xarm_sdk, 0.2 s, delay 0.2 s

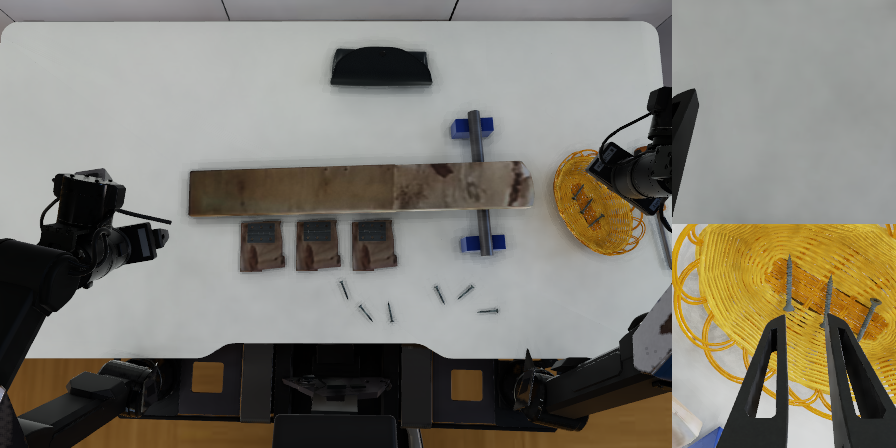R 334 -406 98, 17 -12 -98, -59 -81 0, 18. L 224 308 111, 25 6 -97, 19 -98 -1, 94. Camera 151 2 840, 14 1 -99, 3 -100 0
right.set_servo_cartesian([334.0, -406.5, 98.2, -179.8, -11.9, -36.0])
right.set_gripper_position(161)
left.set_servo_cartesian([224.0, 308.4, 111.3, -179.5, -14.7, 11.1])
left.set_gripper_position(821)

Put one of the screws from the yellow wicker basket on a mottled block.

right.set_servo_cartesian([334.1, -406.4, 97.9, -179.8, -11.9, -36.0])
right.set_gripper_position(164)
left.set_servo_cartesian([221.4, 322.6, 118.3, -179.9, -14.9, 11.3])
left.set_gripper_position(828)
